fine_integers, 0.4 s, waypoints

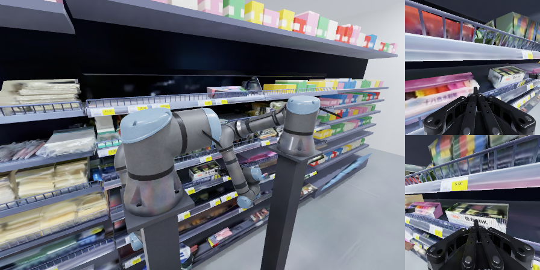R 499 -241 92, 89 39 -25, 38 -92 -11, 0. L 503 92 94, 85 -46 -25, -44 -89 12, 0. Camera -396 392 732, 82 -47 -31, -50 -87 0
49891,-24092,9200,-22308,-3473,-16909,0,50336,9151,9394,21866,-4018,16462,0

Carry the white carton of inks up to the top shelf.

50184,-35885,9760,-22096,-3521,-17458,5,49489,-5040,10167,20791,-4753,16523,41
